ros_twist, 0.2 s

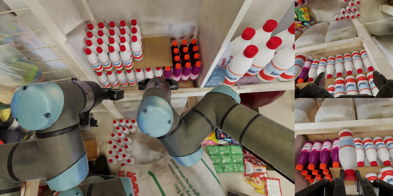R 456 136 691, 68 5 -73, -9 100 -1, 21. L 374 308 738, 48 0 -88, 1 100 1, 87. Camera 167 103 1252, 35 11 -93, 12 -99 -7

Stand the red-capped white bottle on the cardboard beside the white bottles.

right_twist: {linear: {x: 0.150, y: 0.155, z: 0.148}, angular: {x: 0.02, y: 0.01, z: 0.59}}
right_gripper: {position: 0.000}
left_twist: {linear: {x: 0.000, y: 0.000, z: 0.000}, angular: {x: 0.00, y: 0.00, z: 0.00}}
left_gripper: {position: 0.087}
